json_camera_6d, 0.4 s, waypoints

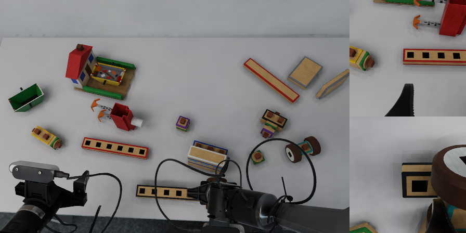R 105 188 782, 7 15 99, -100 -3 8, 31. L -239 128 701, 16 -41 90, 98 14 -11, 77. Camera 849, -6 -41 -91
{"right": {"position": [0.105, 0.188, 0.782], "rotation": [-0.045, 0.988, -0.148, -0.997, -0.034, 0.076], "gripper": 0.031}, "left": {"position": [-0.239, 0.128, 0.701], "rotation": [0.084, -0.900, -0.428, 0.984, 0.143, -0.108], "gripper": 0.077}}

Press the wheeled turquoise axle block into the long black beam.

{"right": {"position": [0.114, 0.198, 0.793], "rotation": [-0.046, 0.985, -0.166, -0.993, -0.026, 0.117], "gripper": 0.000}, "left": {"position": [-0.239, 0.128, 0.701], "rotation": [0.084, -0.900, -0.428, 0.984, 0.143, -0.108], "gripper": 0.078}}
